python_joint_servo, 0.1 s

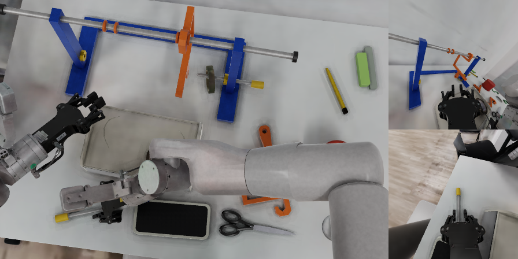R joints 77 -5 -116 -83 63 21 16, 214 232 25, -22 60 -77, 93 36 1, 26. L joints -15 91 62 -113 -99 -25 -22, 406 247 163, 77 -61 -18, -47 -74 48, 18. Camera 129 14 1100, 25 3 -97, 13 -99 0
right.servo_j([1.339, -0.084, -2.029, -1.457, 1.098, 0.370, 0.279])
right.gripper.move(0.026)
left.servo_j([-0.253, 1.590, 1.074, -1.978, -1.722, -0.442, -0.380])
left.gripper.move(0.018)

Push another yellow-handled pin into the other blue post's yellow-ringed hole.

right.servo_j([1.312, -0.093, -2.028, -1.433, 1.088, 0.368, 0.280])
right.gripper.move(0.027)
left.gripper.move(0.017)
